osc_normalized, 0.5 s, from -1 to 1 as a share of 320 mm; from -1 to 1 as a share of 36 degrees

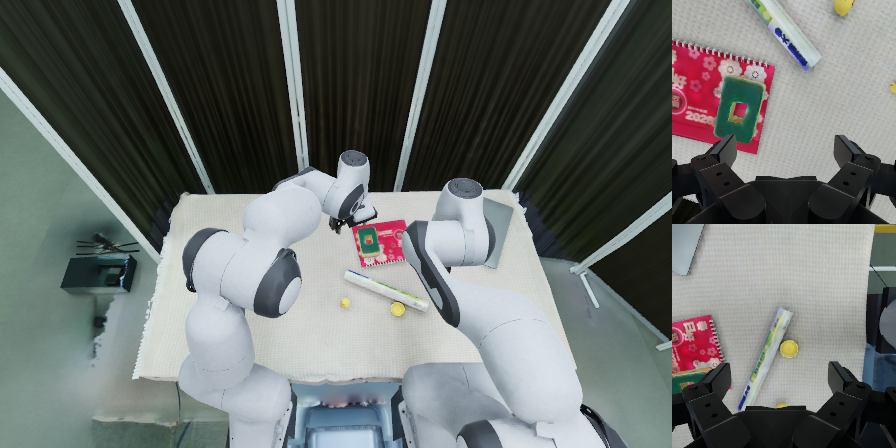R 328 -242 306, -2 -3 -100, -100 -2 3, 85. L 518 -13 195, 0 0 -100, -42 91 0, 85. Camera -144 16 1227, 55 2 -84, 2 -100 -1

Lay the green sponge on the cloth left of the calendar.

[0.000, 0.000, 0.000, 0.000, 0.000, 0.000, -1.00, 0.138, -0.190, -0.185, -0.007, 0.010, -0.345, -1.00]
